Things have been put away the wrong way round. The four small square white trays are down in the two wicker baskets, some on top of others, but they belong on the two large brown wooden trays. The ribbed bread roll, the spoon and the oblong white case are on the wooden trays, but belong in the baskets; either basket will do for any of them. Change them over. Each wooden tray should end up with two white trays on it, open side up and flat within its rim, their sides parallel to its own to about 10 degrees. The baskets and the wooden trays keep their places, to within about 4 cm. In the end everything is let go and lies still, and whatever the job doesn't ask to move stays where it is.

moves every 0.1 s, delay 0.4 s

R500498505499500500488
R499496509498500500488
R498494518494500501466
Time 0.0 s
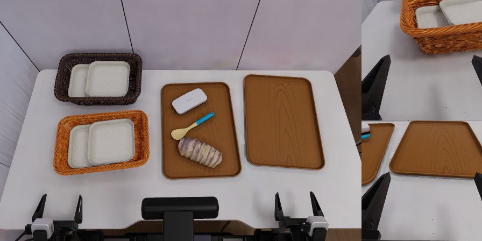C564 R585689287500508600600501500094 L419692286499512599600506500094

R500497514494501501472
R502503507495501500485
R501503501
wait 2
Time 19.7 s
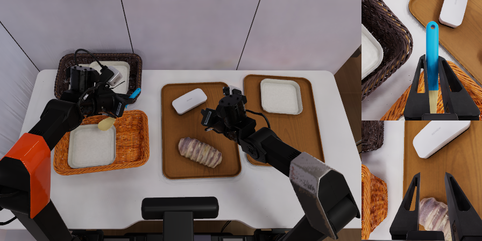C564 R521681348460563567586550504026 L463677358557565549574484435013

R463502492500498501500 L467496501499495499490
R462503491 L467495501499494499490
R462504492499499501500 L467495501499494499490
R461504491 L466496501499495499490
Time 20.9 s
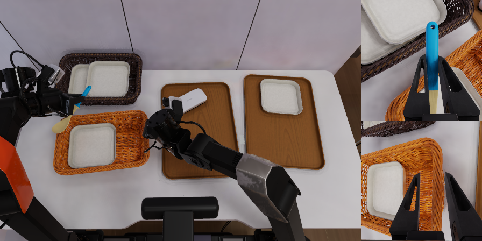C564 R478679339453560564583556509026 L426674358551566555584477451013

R482511496 L484501502499498499490
R482511496 L484500501499498499490
R481510494 L483500502
R484512494498499498500 L486501502499498499490
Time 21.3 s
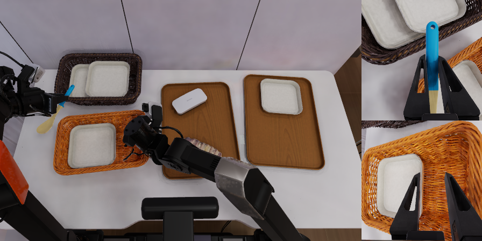C564 R465682335451560563582557510026 L413674358548567557587475457013

R487509496 L489501501
R489507498 L491501501500498500490
R490507497 L492500501
R494506497 L496499501
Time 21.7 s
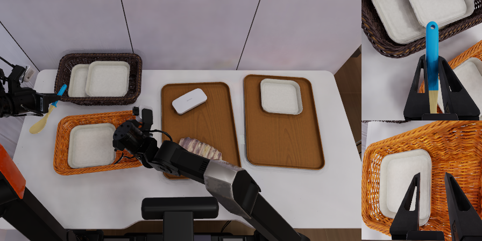C564 R458684334451560563582557510026 L408674358547567557587474459013

R496507497 L495500501
R496508498 L494500501499499500490
R496510497499500498500 L493500500
R496509497 L495500501
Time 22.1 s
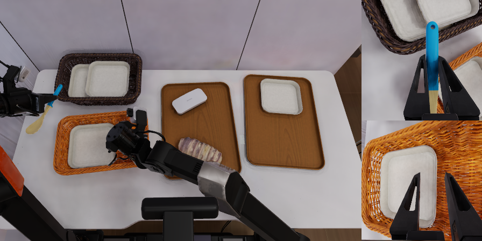C564 R455686333451561562582556510026 L405674358547567558588473461013

R497506498 L497500501
R499503498
R500503498
R500502498
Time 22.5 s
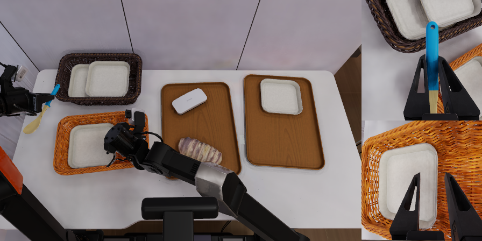C564 R454688333451561562582556510026 L403674358546568558588473462013

R500503498
R499501498
hold
hold
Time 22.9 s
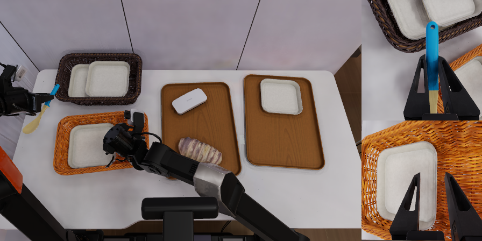C564 R453689333452562562583555510026 L403674358546568558588473462013

hold
hold
R497505500499499501500
R493510499498498501500
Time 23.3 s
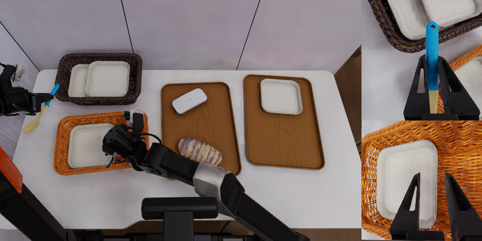C564 R453689332452562562583555510026 L403674358546568558588473462013

R492521499497498499500
R492529500496499498500
R493530500497499497500
R493526501498499497500
R494518500
R495512500
